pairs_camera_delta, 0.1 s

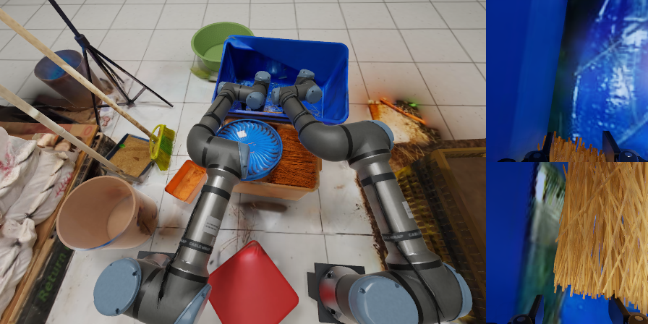R 233 -208 1174, -25 71 66, 3 -67 74, 63. L 68 -225 1197, -9 58 81, -2 -82 58, 50. Camera 1015, -3 -45 -89

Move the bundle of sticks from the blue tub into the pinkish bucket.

R: position x=-6 y=+2 z=+2 rotation rx=+0.0 ry=-1.3 rz=+0.6 grip=+1 | L: position x=+5 y=+3 z=+1 rotation rx=-0.2 ry=+0.0 rz=+0.3 grip=-1
